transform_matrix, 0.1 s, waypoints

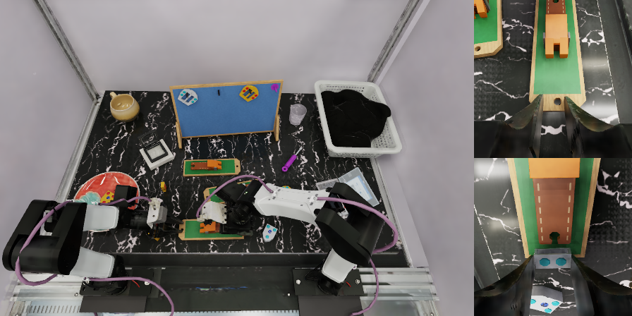R 162 -56 23, -2 25 -97, 100 3 -1, 37. L 163 145 25, 3 -95 -30, -100 -3 -1, 22. Camera -124 -21 889, 54 -2 -84, 0 -100 2
right matrix: -0.023 1.000 -0.021 0.162 0.967 0.028 0.252 -0.056 0.252 -0.015 -0.968 0.023; gripper: 0.037
left matrix: -0.004 -1.000 0.028 0.163 -0.299 -0.025 -0.954 0.145 0.954 -0.013 -0.298 0.025; gripper: 0.022

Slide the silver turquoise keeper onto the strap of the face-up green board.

right matrix: -0.025 1.000 -0.006 0.165 0.962 0.025 0.273 -0.050 0.273 0.001 -0.962 0.027; gripper: 0.026
left matrix: 0.016 -0.999 0.034 0.158 -0.325 -0.038 -0.945 0.147 0.946 0.004 -0.325 0.016
